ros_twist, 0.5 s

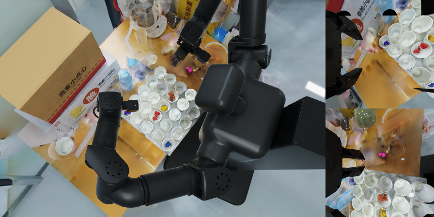R 305 -291 106, 22 -3 -97, 17 99 1, 28. L 475 166 154, 27 16 -95, -50 86 0, 108. Camera 135 281 1184, 11 -26 -96, -91 -41 0

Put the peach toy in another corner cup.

right_twist: {linear: {x: 0.085, y: 0.090, z: 0.007}, angular: {x: -0.01, y: -0.09, z: 0.15}}
right_gripper: {position: 0.000}
left_twist: {linear: {x: 0.000, y: 0.000, z: 0.000}, angular: {x: 0.00, y: 0.00, z: 0.00}}
left_gripper: {position: 0.108}
